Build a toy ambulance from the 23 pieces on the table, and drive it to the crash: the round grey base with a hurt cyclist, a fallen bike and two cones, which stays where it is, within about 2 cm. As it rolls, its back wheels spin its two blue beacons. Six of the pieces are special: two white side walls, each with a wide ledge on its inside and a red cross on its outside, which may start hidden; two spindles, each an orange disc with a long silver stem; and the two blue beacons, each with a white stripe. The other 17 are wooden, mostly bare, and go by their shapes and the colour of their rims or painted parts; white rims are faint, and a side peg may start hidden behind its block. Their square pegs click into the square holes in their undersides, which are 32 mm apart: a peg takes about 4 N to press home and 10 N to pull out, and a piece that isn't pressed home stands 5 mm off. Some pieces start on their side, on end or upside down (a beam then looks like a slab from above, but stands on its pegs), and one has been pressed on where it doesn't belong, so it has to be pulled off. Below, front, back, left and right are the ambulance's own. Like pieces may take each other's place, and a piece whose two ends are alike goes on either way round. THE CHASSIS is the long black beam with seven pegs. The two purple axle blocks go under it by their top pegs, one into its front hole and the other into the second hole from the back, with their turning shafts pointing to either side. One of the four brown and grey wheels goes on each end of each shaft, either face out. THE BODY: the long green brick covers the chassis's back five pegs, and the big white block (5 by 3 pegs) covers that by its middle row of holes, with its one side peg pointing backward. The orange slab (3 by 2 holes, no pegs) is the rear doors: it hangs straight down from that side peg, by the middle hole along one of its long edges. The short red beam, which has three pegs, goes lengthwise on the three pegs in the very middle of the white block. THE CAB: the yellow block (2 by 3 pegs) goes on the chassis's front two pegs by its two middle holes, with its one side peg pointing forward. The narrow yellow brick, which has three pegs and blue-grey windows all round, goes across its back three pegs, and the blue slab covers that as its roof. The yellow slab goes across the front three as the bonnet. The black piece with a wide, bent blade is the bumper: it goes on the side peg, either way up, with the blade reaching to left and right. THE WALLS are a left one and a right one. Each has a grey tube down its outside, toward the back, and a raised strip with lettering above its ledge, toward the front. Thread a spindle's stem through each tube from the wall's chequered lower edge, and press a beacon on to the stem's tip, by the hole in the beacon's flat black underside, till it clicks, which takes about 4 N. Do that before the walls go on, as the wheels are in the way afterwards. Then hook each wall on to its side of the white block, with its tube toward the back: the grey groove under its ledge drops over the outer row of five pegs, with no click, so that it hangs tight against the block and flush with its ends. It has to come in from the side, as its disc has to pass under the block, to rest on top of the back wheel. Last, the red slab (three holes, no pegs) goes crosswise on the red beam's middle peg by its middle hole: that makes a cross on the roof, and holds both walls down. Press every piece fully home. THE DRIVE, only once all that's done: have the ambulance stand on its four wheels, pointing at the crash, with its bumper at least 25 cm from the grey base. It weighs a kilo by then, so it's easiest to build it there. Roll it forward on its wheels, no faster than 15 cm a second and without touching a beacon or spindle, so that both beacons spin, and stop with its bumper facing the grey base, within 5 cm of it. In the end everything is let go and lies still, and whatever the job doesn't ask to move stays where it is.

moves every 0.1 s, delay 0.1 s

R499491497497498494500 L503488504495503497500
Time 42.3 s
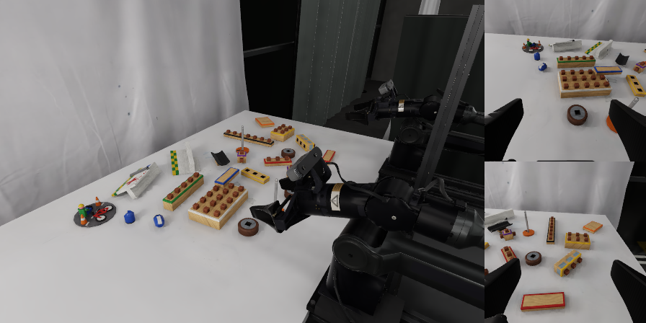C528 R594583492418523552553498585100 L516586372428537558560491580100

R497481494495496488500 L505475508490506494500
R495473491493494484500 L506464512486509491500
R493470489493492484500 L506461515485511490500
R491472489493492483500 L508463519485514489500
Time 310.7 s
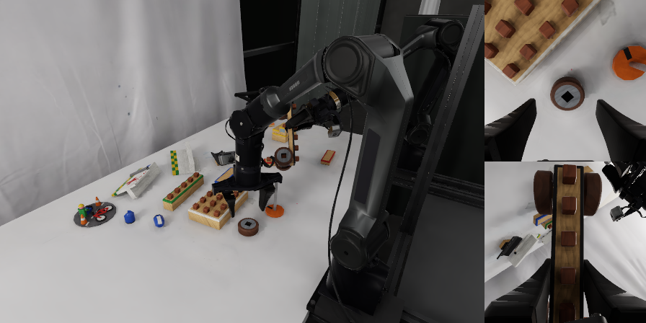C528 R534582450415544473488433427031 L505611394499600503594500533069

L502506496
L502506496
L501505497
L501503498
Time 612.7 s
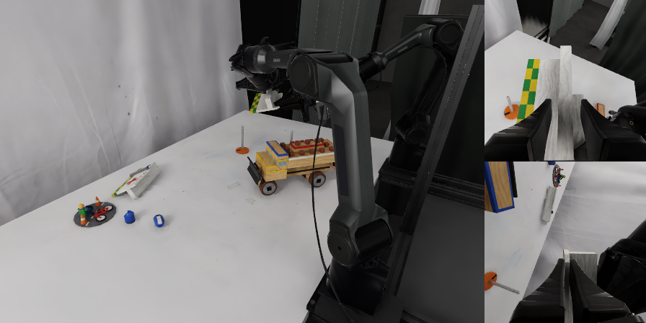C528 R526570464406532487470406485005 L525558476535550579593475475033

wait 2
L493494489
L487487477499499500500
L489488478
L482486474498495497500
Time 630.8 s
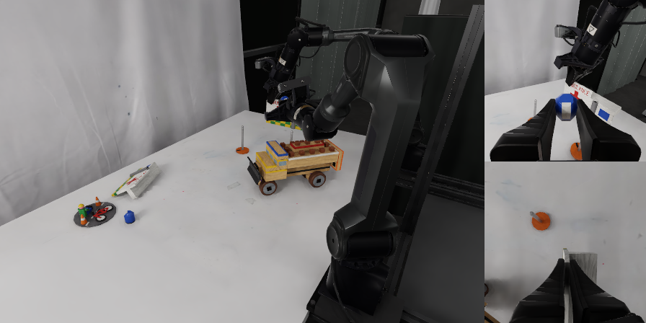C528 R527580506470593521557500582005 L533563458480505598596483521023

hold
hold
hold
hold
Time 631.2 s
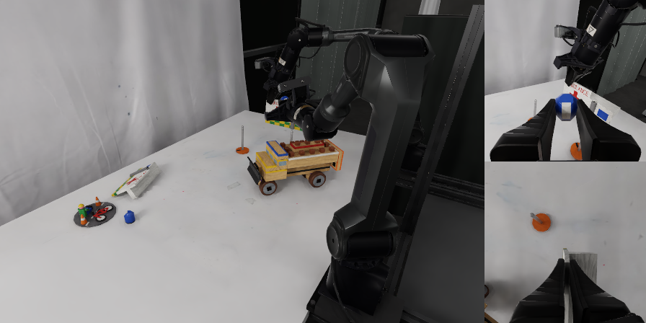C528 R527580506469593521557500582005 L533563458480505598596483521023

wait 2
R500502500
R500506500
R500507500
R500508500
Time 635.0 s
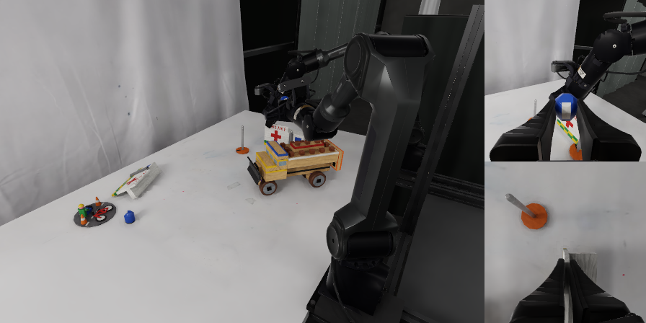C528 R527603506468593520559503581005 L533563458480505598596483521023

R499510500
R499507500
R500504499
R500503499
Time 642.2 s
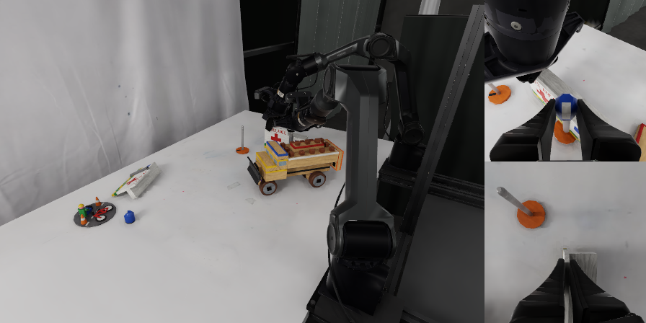C528 R527605506469593521558501581005 L546595491487554583599499516023

L502507501
L501507500
L501506500
L501505500
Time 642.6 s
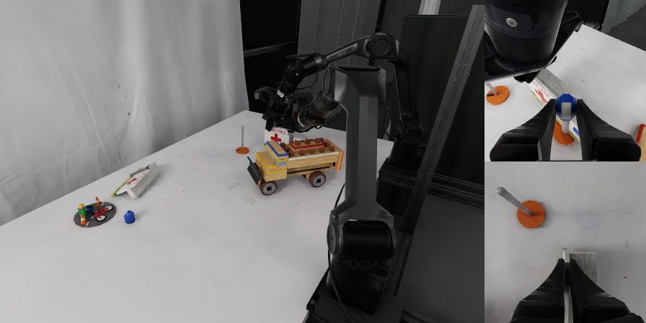C528 R527605506469593521558501581005 L546596492487554583599498516023

L500505499
L500505499
L501504500
L501504499
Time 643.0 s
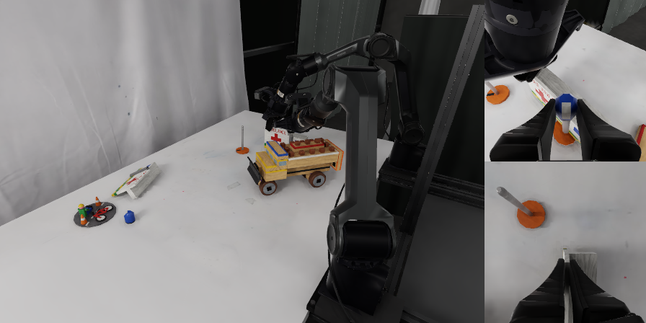C528 R527605506469593521558501581005 L546596492487554583599499517023

L501503499
hold
hold
hold
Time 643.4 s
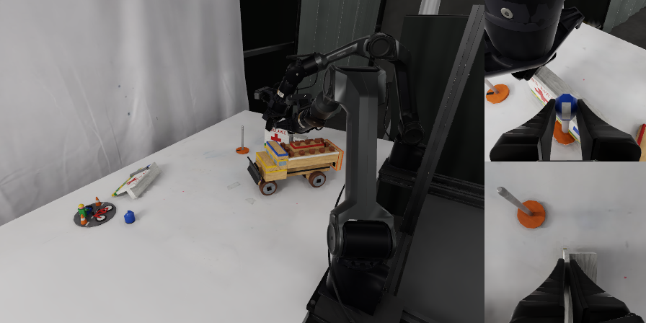C528 R527605506469593521558501581005 L546597491486554583599499517023

L501515497497500499490
L503530494494501498490
L503530494494501498490
L504535490492501498490
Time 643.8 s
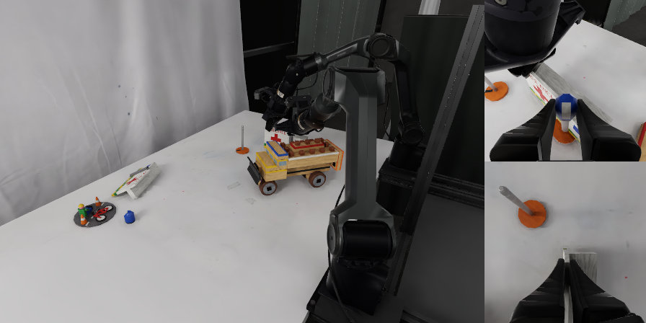C528 R527606506469593521558501582005 L546599491486555582598499517023

L506540487490502497490
L508549483488502496490
L509559479485503495490
L509557479485503496490
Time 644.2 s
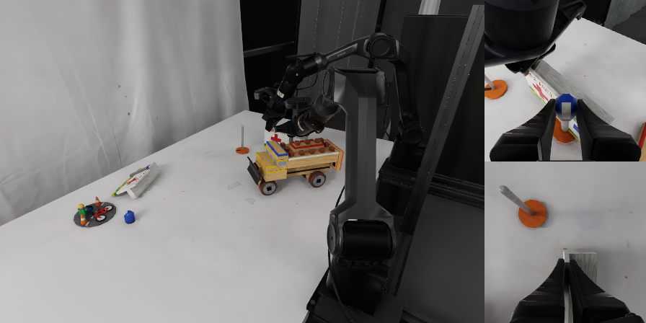C528 R527606506469593521558501582005 L546600491486555582598498518023

L508555480486503496490
L508553481486503496490
L508553481486503496490
L508553481486503496490
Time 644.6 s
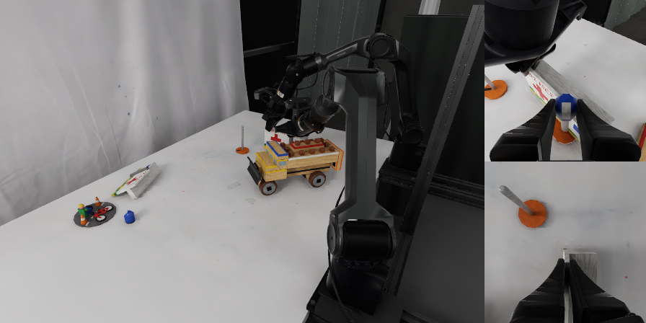C528 R527606506469593521558501582005 L546600491486554583598498518023

L508553481486503496490
L504534489491502498490
L499514496496501499490
L497505499498500500490
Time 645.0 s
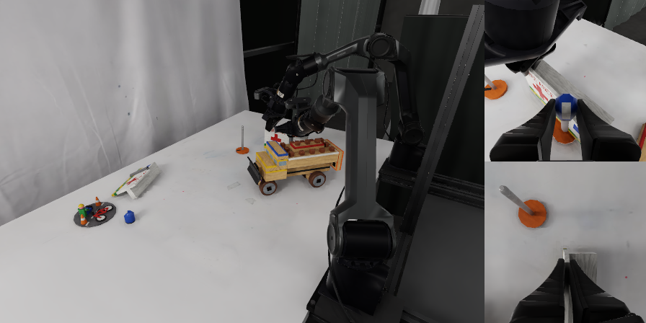C528 R527606506469593521558501582005 L546600491486554583598498518023

L497496501500500501490
L500498501
hold
hold
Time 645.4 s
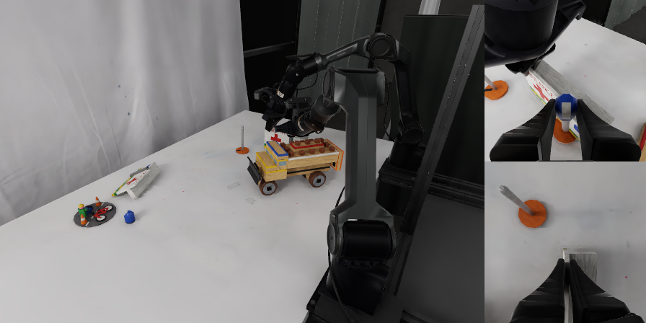C528 R527606506469593521558501582005 L546600491486555582598499518023

hold
hold
L500500501500501499514
L500500501500501499513
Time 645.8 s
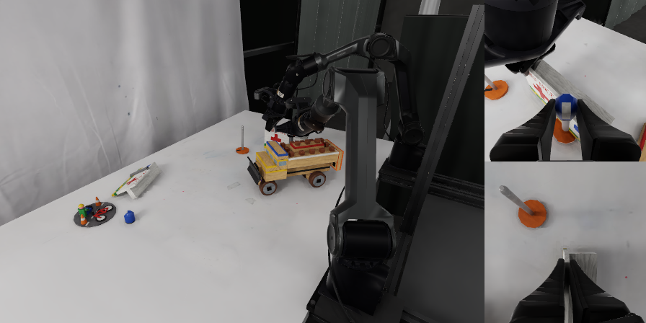C528 R527606506469593521558501582005 L546600491486555582598499517024

L500500500500500499511
hold
L498498501
L498498501
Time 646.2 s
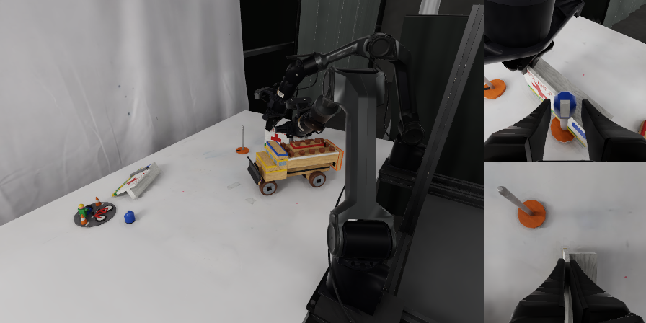C528 R527606506469593521558501581005 L547600491487555582599498517035

L500487494
L503477487500500501500
L498466482
L494459480502500500500
L492463482
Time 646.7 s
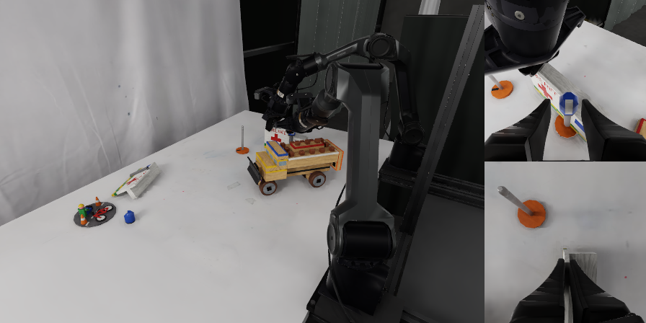C528 R527606506469593521558501581005 L546592487486555582598499517035

L483468483503500499500
L476472483503500499500
L470473482503500499500
L479480486
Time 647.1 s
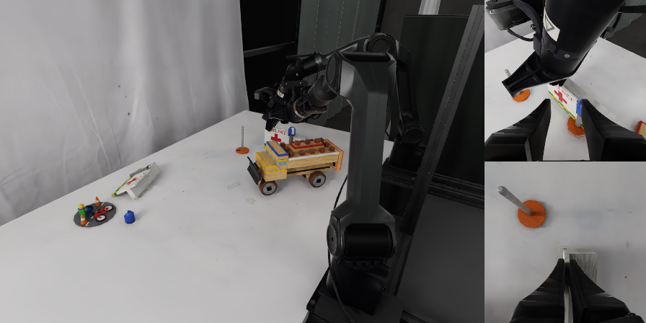C528 R527606506469593521558501581005 L537583482484552584598497520035

L480480484503501500500
L480479481503501500500
L475476478503501500500
L482481484
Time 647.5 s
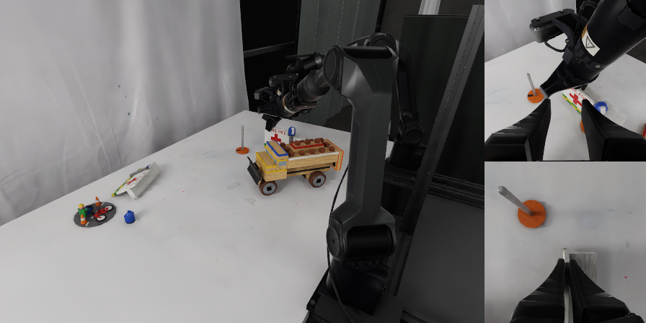C528 R527606506469593521558501581005 L530577478484550585598496521035

R500493499 L483482482502501501500
R500486498 L482482478502501501500
R500480497 L477479473
R500481497 L483483480
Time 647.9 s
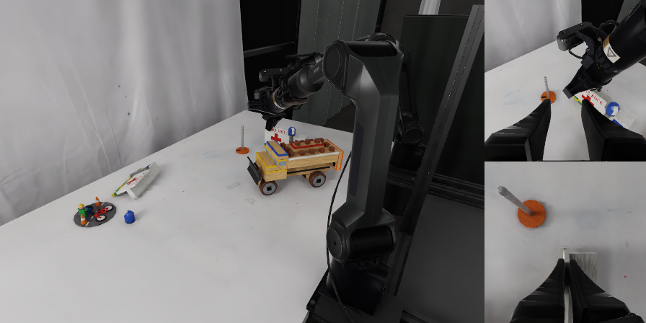C528 R527604506470593521558501581005 L521571471483548586598497521035

R499474496 L485484477502501500500
R498468495500499502496 L485485473
R498462494 L481482468502500500500
R498469494 L486485476
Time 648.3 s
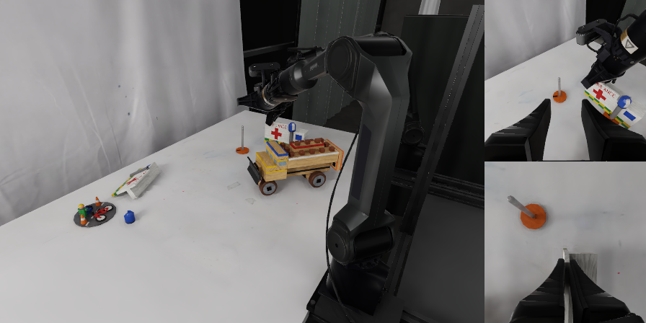C528 R527597506469593522558500581005 L514566463482546587598497522035

R496466489500497503496 L488487474
R494462484501496504496 L488488470500500500500
R492454480501495505496 L485487463
R493463484501497504496 L490490473
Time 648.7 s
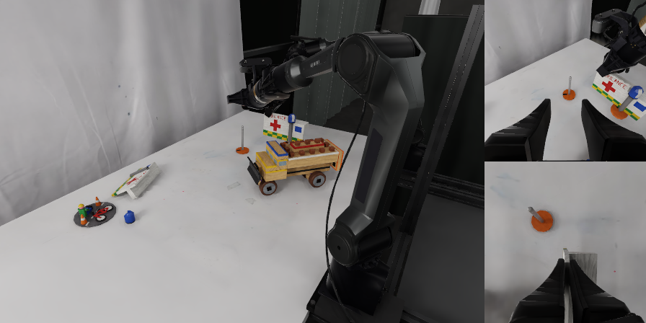C528 R524588503466591522556501583005 L508562454481546587597497523035

R493463483500496504496 L493492471499499500500
R493463479500496505496 L494493467
R492458476500495505496 L491492460498499500500
R494465481500496505496 L494494470
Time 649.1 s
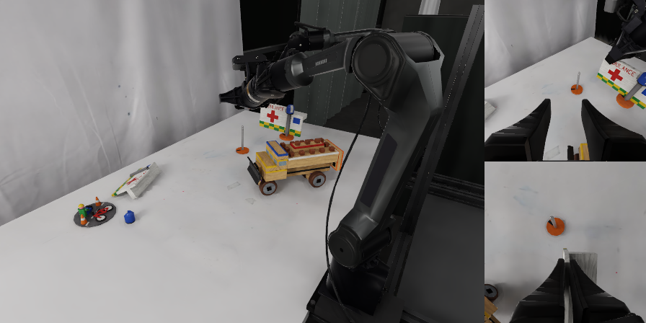C528 R521578498461590521552502585005 L503559444479546586597498525035

R493464479500495506496 L497496469498499500500
R492463476500494506496 L498499464497498499500
R490458473501494507496 L497499457497498499500
R493466478501495506496 L499499468
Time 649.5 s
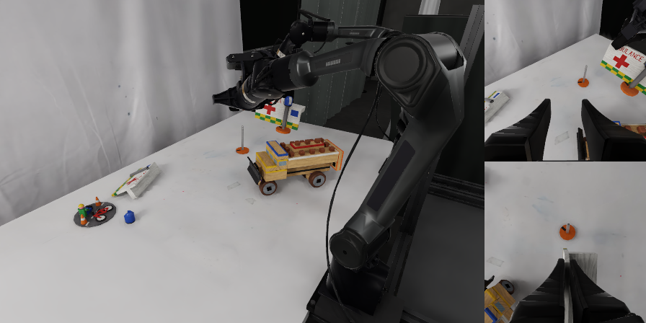C528 R518568492455587520548504588005 L500557433476548584596499528035

R493467477500495507496 L502501468497499499500
R492466476500494508496 L503503465496498499500
R489460473500493509496 L503504458495497498500
R492467478500494508496 L504504468496498498500
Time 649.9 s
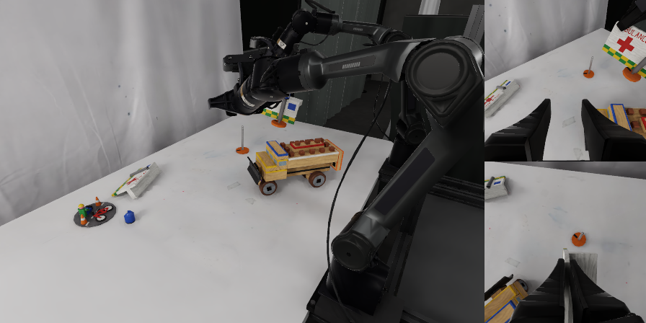C528 R514559485448583518542507591005 L499557421474551582595500530035

R492469474500494508496 L507506468496498498500
R492471470500493508496 L508508464495497498500
R490465467500492510496 L508509458494495497500
R493471475500494508496 L508508469495497497500
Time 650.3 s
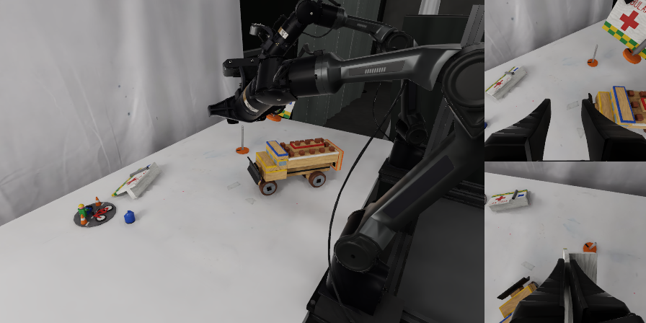C528 R511552478441579515536509593005 L500559412472555579594500533035

R494474472500493507496 L510510470495497497500
R495475467500492507496 L512513467494496496500
R495474461500490507496 L513515460493494496500
R497479469499492505496 L512511471495496496500
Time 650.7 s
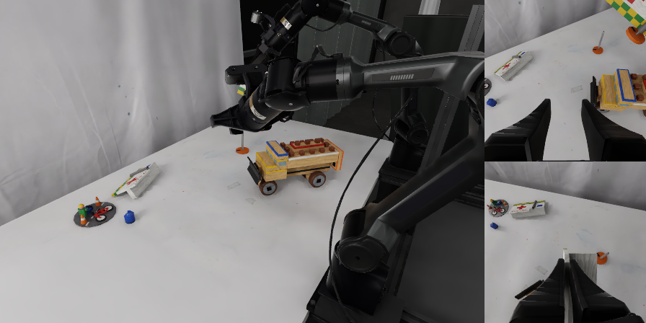C528 R508543468433573510527511596005 L502562399469562573592500539035

R501484467499492504496 L513512475495496496500
R504488463500491503496 L514513475495496496500
R506488457500489503496 L516516471494495495500
R506488466500491503496 L513513479496497496500
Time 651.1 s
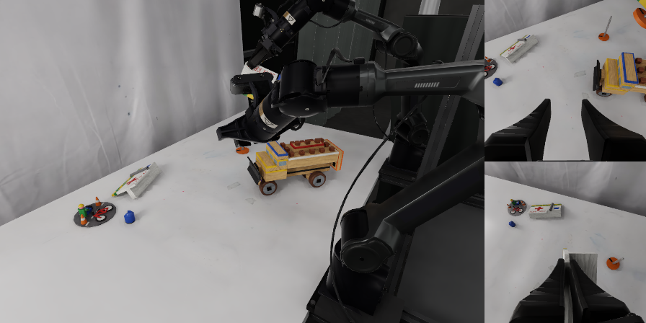C528 R507541456431572504517512598005 L506565390468567567590499544035

R511492468500491501496 L509508489498498497500
R515497466500491499496 L506504497
R519502460500489498496 L504502499
R516502469500492498496 L504503500
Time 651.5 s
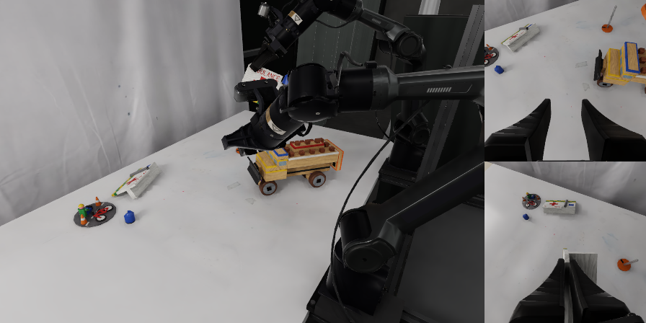C528 R511541446431573498508511599005 L507566387468569565589499545035

R519507472501492496496 L504503500
R522511474501492495496 L503502500
R526517471502491493496 L502501500
R521512478501493495496
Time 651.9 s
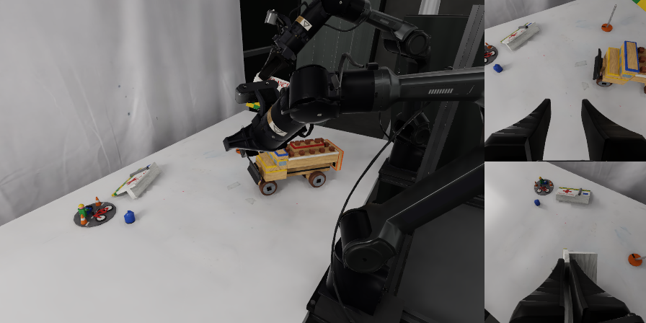C528 R515545438435576494501509600005 L508567387468569565589498545035

R522514479501493494496
R525518480502493493496
R529523478502492492496
R523517483501494494496
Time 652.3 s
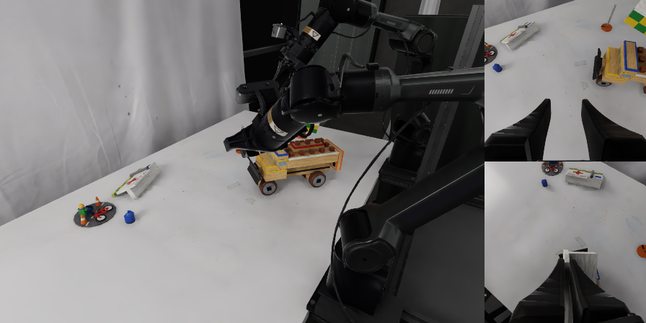C528 R522552431442581491495507600005 L508567387468569565589498545035

R522518484501494495496
R523520484502493495496
R526524482502492494496
R519517485501494496496
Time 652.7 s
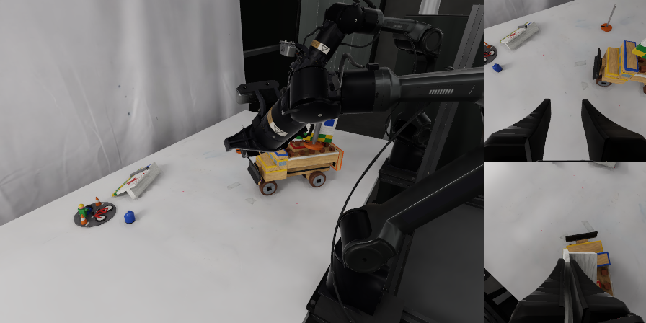C528 R531562426451587490488504599005 L508567387468569565589498545035

R518519485501494496496
R519522484501494496496
R523528483501493495496
R518520486501494497496
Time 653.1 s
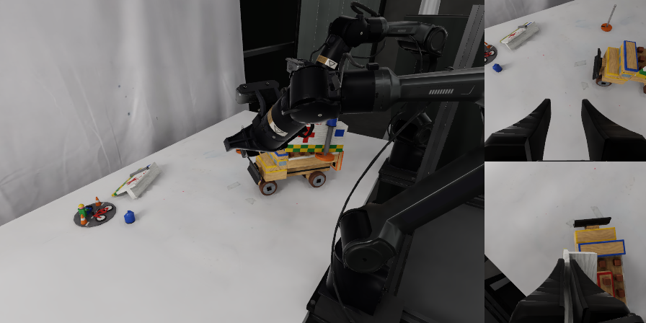C528 R537569422457590490483502598005 L508567387468569565589498545035

R516522488500494498496
R515523489500495498496
R515526489500495498496
R514523490500495498496
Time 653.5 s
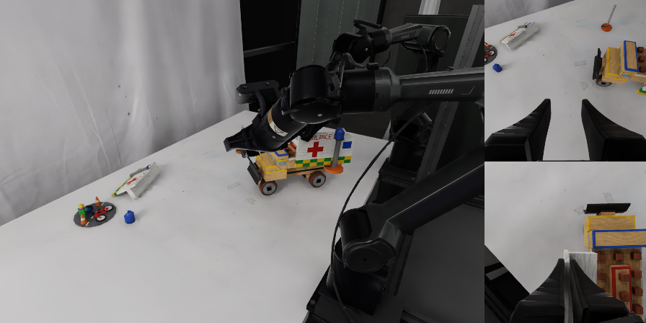C528 R543580418462592490476501597005 L508567387468569565589498545035

R506515499500497499496
R500507506
R497502510
R496501512
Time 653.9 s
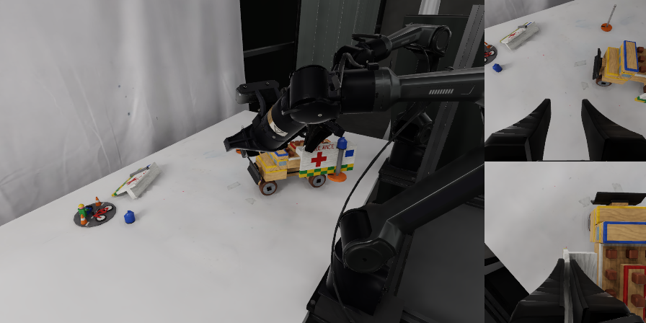C528 R544585419464593490474500596005 L508567387468569565589498545035

R497501510
R498500509
R498499508
R498499508
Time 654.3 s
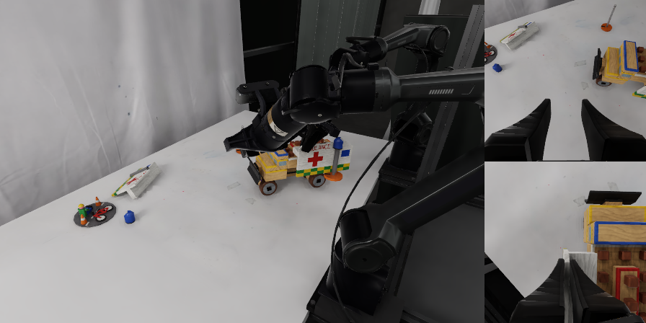C528 R543587422464593490474500596005 L508567387468569565589498545035

R498499508
R499498505
R500497502
R501496501
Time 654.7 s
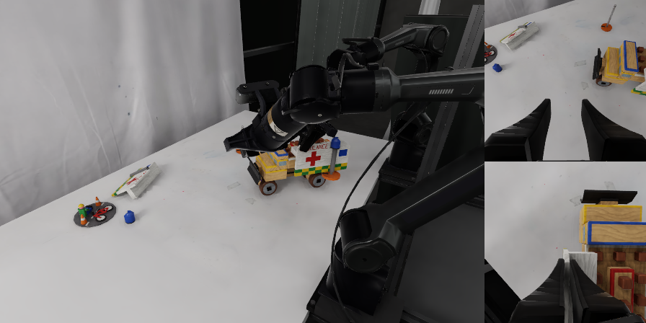C528 R542587424464593490474500596005 L508567387468569565589498545035

R501496500
R501496500
R501496500
R500497500
R500498501
hold
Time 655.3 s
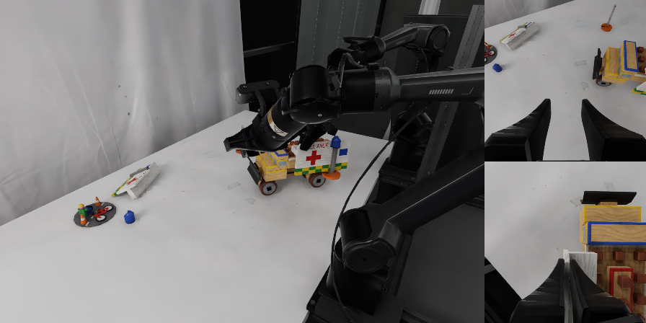C528 R543586424463592489474501596005 L508567387468569565589498545035

hold
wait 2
R498501504
R496501508500499500496
R495501510
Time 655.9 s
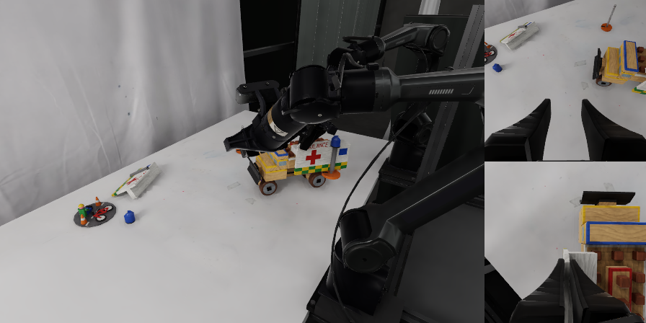C528 R542586425463592489474502596005 L508567387468569565589498545035

R495501509
R497501506
R497502505
R496503506
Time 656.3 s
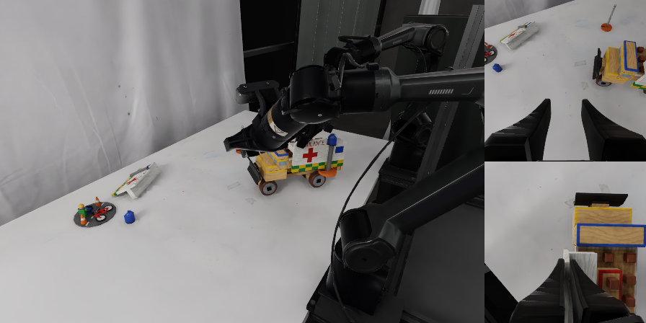C528 R541586428463592488473502596005 L508567387468569565589498545035

R496503507
R497503505
R499504502
R499504500
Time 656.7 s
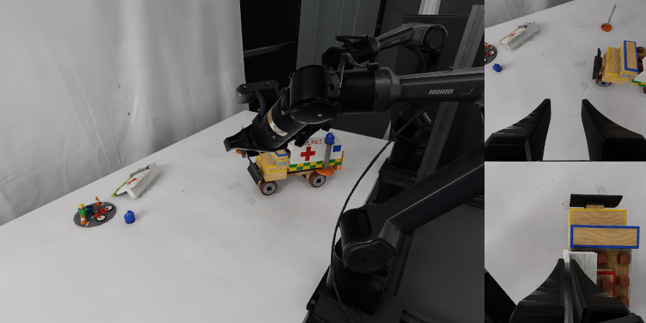C528 R540586430463592488473502596005 L508567387468569565589498545035

R500503500
R500503500
R499503500
R500503500
R500503500
R500502500
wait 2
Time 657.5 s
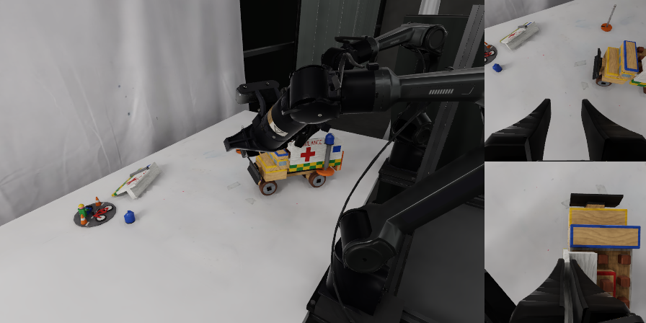C528 R540587430463592488473502596005 L508567387468569565589498545035

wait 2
R498503500501499500496
R497505501
R497506501502499501496
R498504501
R498502501
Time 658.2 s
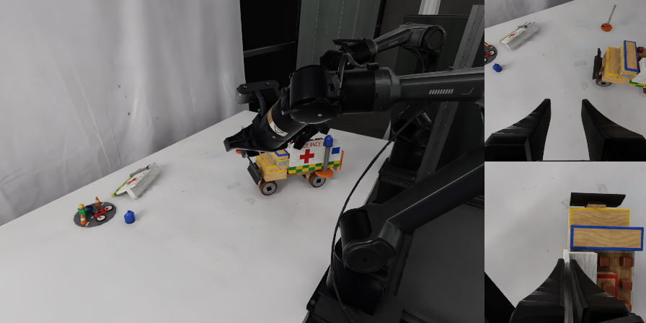C528 R539588430464592488472501596005 L508567387468569565589498545035

hold
hold
hold
hold
hold
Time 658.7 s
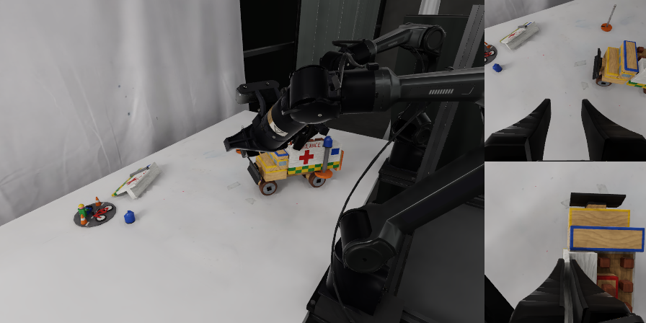C528 R539589430463592488472501596005 L508567387468569565589498545035

hold
hold
R500502500
R500505500
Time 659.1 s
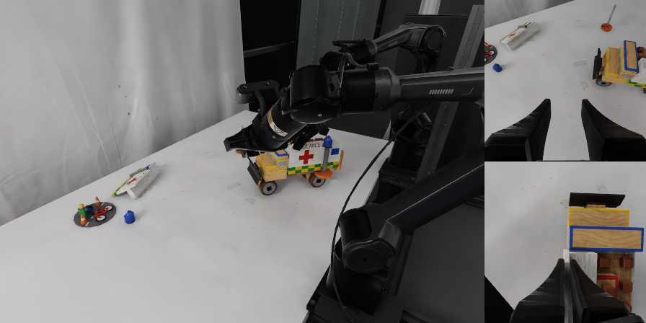C528 R539589430463592489473501596005 L508567387468569565589498545035

R500508500
R500510500499500499496
R500508500
R501505500
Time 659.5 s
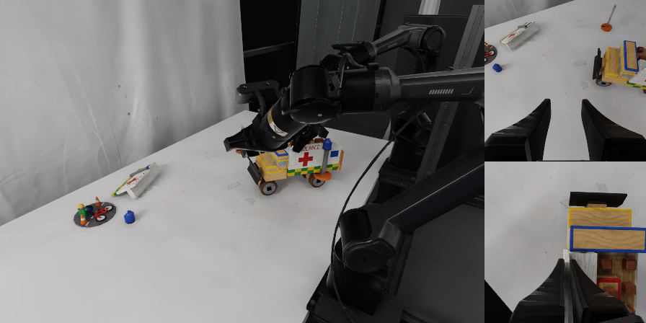C528 R539591430463592489472501596005 L508567387468569565589498545035

R501503500
R501503500
R501502500
R501502500
R501502500
hold
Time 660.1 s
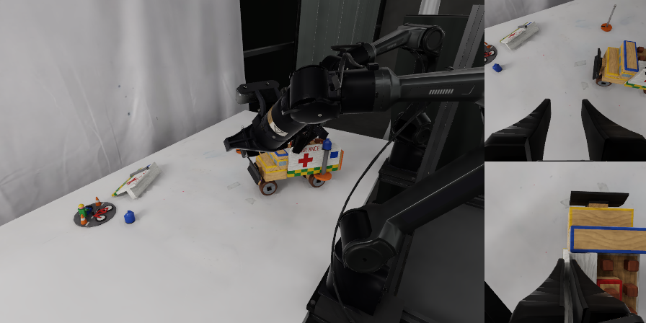C528 R539591430463592489472501596005 L508567387468569565589498545035

hold
hold
R502503501
R503505500
R504507500500500499496
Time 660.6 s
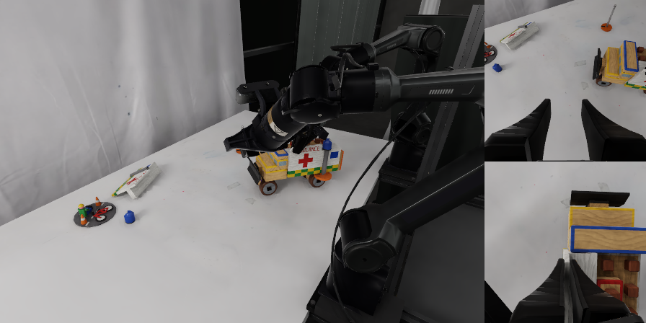C528 R539592430463592488472501596005 L508567387468569565589498545035

R504508501500500498496
R504507501
R504507501
R505507501
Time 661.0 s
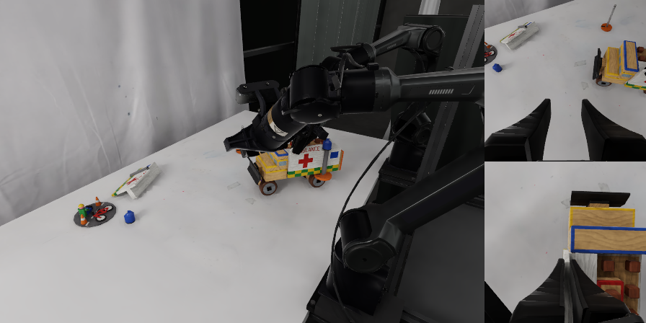C528 R539592430463592488472501596005 L508567387468569565589498545035

R505507501
R504507501
R504507501
R503505501
R502502501501500499496
R502501501
R501500501501500500496
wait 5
R501501500500500500515
R501501500500500500515
R501500500500500500511
R499498499
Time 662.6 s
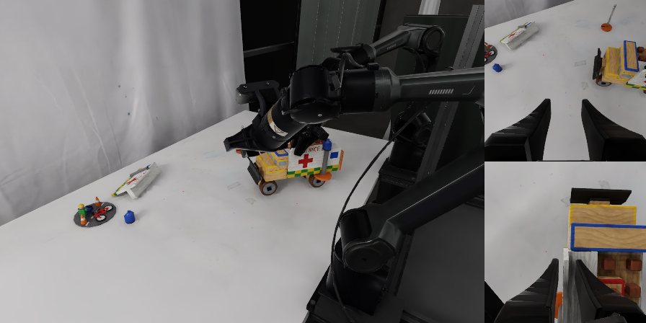C528 R539593430463592488472501596018 L508567387468569565589498545035

R499498499
R499498499
R499498499
R501484499
R503471500
R499465514500504501500
R495465527500509501500
